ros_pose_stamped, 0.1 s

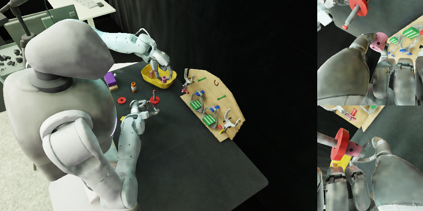R 407 38 99, 100 1 -7, 0 -100 -9, 65, tips -58 -60 202, -56 -139 201, -27 -79 96, -7 -82 91, 12 -87 82. L 499 85 228, -15 -42 -90, 92 -40 3, 25, tips -49 79 194, -50 115 195, -26 79 97, -7 82 92, 11 86 82. Camera 86 -554 926, 32 54 -78, 86 -51 0
right_pose: {position: {x: 0.4074, y: 0.0377, z: 0.0989}, orientation: {x: -0.731, y: 0.029, z: -0.681, w: 0.033}}
right_gripper: {position: 0.0646}
right_thumb: {thumb_x: -0.0576, thumb_y: -0.0597, thumb_z: 0.2017}
right_index: {index_x: -0.0563, index_y: -0.1386, index_z: 0.2012}
right_middle: {middle_x: -0.0271, middle_y: -0.0787, middle_z: 0.0959}
right_ring: {ring_x: -0.0067, ring_y: -0.0818, ring_z: 0.0914}
right_little: {little_x: 0.0124, little_y: -0.0870, little_z: 0.0822}
left_pose: {position: {x: 0.4989, y: 0.0846, z: 0.2276}, orientation: {x: 0.816, y: 0.532, z: -0.180, w: 0.137}}
left_gripper: {position: 0.0245}
left_thumb: {thumb_x: -0.0487, thumb_y: 0.0786, thumb_z: 0.1937}
left_index: {index_x: -0.0504, index_y: 0.1147, index_z: 0.1950}
left_middle: {middle_x: -0.0265, middle_y: 0.0787, middle_z: 0.0966}
left_ring: {ring_x: -0.0070, ring_y: 0.0816, ring_z: 0.0918}
left_little: {little_x: 0.0114, little_y: 0.0860, little_z: 0.0822}

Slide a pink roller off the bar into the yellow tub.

right_pose: {position: {x: 0.4073, y: 0.0378, z: 0.0990}, orientation: {x: -0.731, y: 0.029, z: -0.681, w: 0.034}}
right_gripper: {position: 0.0214}
right_thumb: {thumb_x: -0.0577, thumb_y: -0.0594, thumb_z: 0.2017}
right_index: {index_x: -0.0561, index_y: -0.1381, index_z: 0.2012}
left_pose: {position: {x: 0.5621, y: 0.1243, z: 0.1865}, orientation: {x: 0.754, y: 0.623, z: -0.150, w: 0.146}}
left_gripper: {position: 0.0000}
left_index: {index_x: -0.0504, index_y: 0.1149, index_z: 0.1950}
left_middle: {middle_x: -0.0264, middle_y: 0.0786, middle_z: 0.0967}
left_little: {little_x: 0.0113, little_y: 0.0861, little_z: 0.0821}
